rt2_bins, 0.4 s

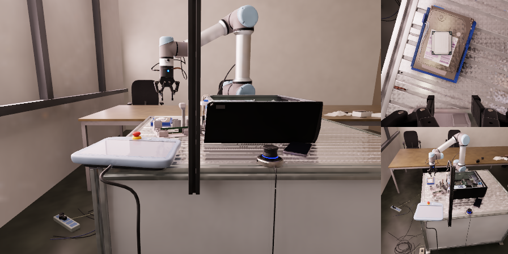R 274 -404 154, 0 -1 -100, -29 96 -1, 52. Camera 1559 -277 255, -98 0 -20, 0 100 0

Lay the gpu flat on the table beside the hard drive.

0 196 177 136 128 128 128 104
